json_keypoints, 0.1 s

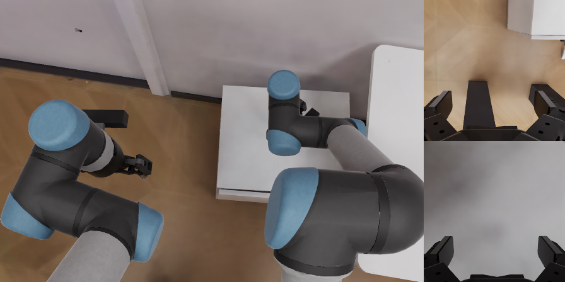R 662 -105 -179, -9 -22 -97, -82 57 -5, 85. L 416 274 154, -7 -14 -99, 11 -99 13, 85. Camera 320 69 989, 23 4 -97, 16 -99 0
{"right": {"points": [673.3, -78.5, -62.5, 705.2, -135.0, -176.2, 619.6, -74.8, -181.9]}, "left": {"points": [424.3, 290.0, 272.6, 421.4, 222.0, 160.7, 410.0, 325.5, 147.3]}}

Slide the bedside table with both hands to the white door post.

{"right": {"points": [683.6, -80.3, -67.1, 715.7, -136.2, -181.0, 627.0, -80.8, -185.1]}, "left": {"points": [429.5, 293.5, 255.4, 429.4, 224.3, 144.2, 411.5, 326.7, 130.0]}}
